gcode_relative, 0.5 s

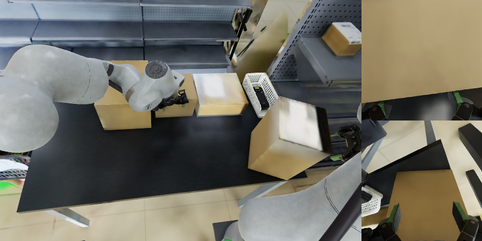R 271 -719 182, 18 42 -89, -92 40 0, 88. L 571 -126 99, 27 -25 -93, 0 -97 26, 88. Camera -2 -11 862, 54 -15 -83, -13 -99 10

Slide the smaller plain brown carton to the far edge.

T2 G91 G1 X12.4 Y-0.5 Z-1.1 A0.0 B0.0 C0.5 S87.6
